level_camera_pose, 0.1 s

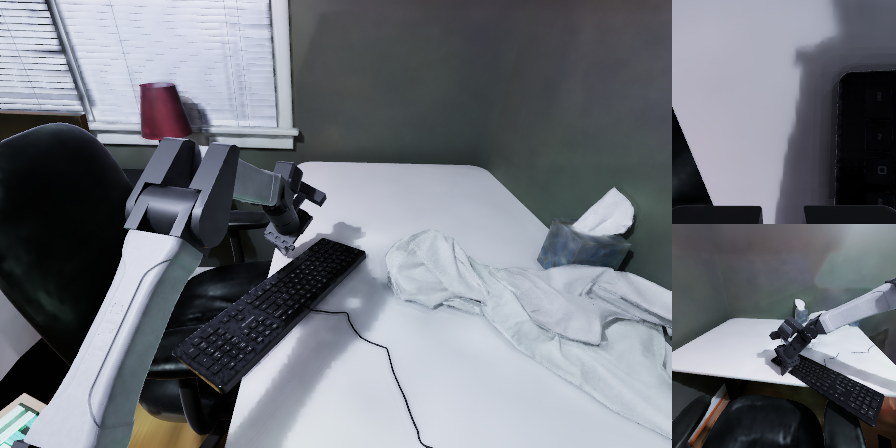R -113 493 682, 11 81 58, 85 23 -48, 0. Camera 507, 1 51 86, 100 -3 0
R472623421511581558585523452000

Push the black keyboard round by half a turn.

R476623418513583554583521448000
